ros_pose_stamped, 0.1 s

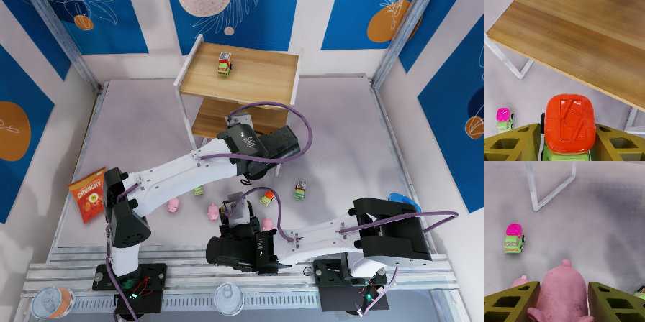R 163 15 123, 89 23 -39, 26 -97 2, 31. L 280 -4 239, 68 18 -71, 23 -97 -3, 31. Camera -110 -11 850, 50 0 -87, -2 -100 -1
right_pose: {position: {x: 0.1632, y: 0.0151, z: 0.1232}, orientation: {x: -0.825, y: -0.114, z: -0.549, w: 0.066}}
right_gripper: {position: 0.0314}
left_pose: {position: {x: 0.2802, y: -0.0040, z: 0.2394}, orientation: {x: -0.919, y: -0.101, z: -0.378, w: 0.056}}
left_gripper: {position: 0.0306}

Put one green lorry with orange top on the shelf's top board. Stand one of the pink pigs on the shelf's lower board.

right_pose: {position: {x: 0.1901, y: 0.0079, z: 0.1445}, orientation: {x: -0.825, y: -0.063, z: -0.562, w: 0.021}}
right_gripper: {position: 0.0258}
left_pose: {position: {x: 0.2834, y: 0.0133, z: 0.2738}, orientation: {x: -0.928, y: -0.047, z: -0.368, w: 0.036}}
left_gripper: {position: 0.0253}
